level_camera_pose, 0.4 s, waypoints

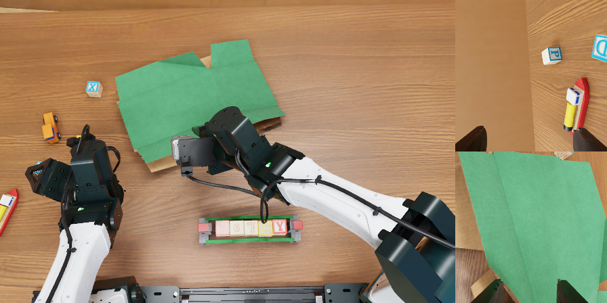R -71 734 287, -61 63 48, -2 -62 78, 30. L -378 728 200, -87 37 32, 37 93 -8, 51. Camera 882, -1 94 33, 100 1 0
R482683322439563548498438578030 L405682300413537532537593492051

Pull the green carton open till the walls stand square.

R485681329438567541513457589025 L421677305423539551537592485051
